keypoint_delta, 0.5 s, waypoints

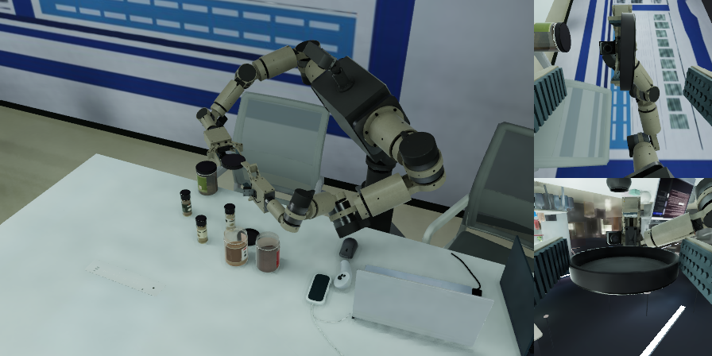R -126 989 1549, 40 12 -91, 92 -1 40, 72. L -78 980 1461, -47 0 88, 0 -100 0, 76. Camera 1276, 0 56 83, 100 0 0

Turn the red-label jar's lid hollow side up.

R500500500535499515466500484 L495499510500533500500466501
